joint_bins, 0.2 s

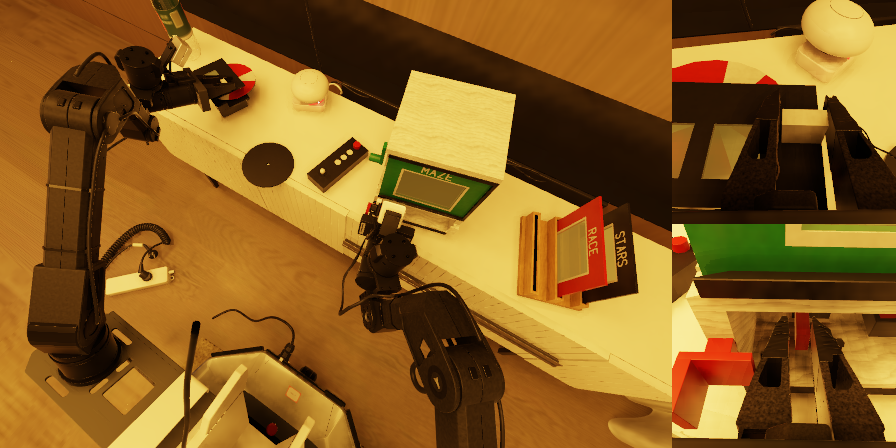R joints 43 141 -79 -79 -28 -14, 494 23 319, 95 24 -22, 24 -97 0, 11. L joints 34 126 -72 -74 -57 -14, 531 490 374, 87 -42 -25, -39 -91 17, 24. Camera 183 -33 919, 32 21 -92, 54 -84 0

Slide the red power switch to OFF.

129 120 145 123 126 129 60 133 127 115 135 117 94 0
